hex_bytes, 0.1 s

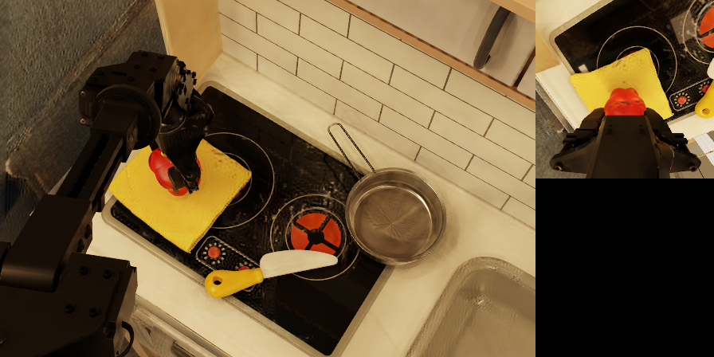R -91 706 325, -1 100 0, 48 1 -88, 42. Camera 765, 0 92 40, 100 0 0

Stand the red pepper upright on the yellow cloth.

7FA80C80D7F67FB7FDFFF
